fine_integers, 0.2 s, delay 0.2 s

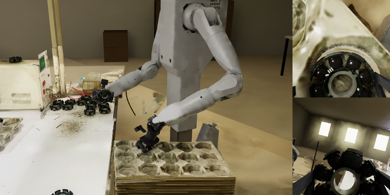R 565 50 263, 7 91 40, 95 -18 25, 81. L 415 295 -9, 19 -37 -91, -89 -45 -1, 88. Base. Head 0 63. Camera 1012 1686 858, -38 -86 -34, -92 40 0
56472,4961,26337,-8480,-10373,-16731,8115,41453,29534,-877,24437,-15146,5367,8753,0,0,0,0,10979

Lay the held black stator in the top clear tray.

56471,4963,26338,-8480,-10374,-16730,6613,41661,29231,-539,24366,-15207,5554,9000,0,0,-2,-1,10980
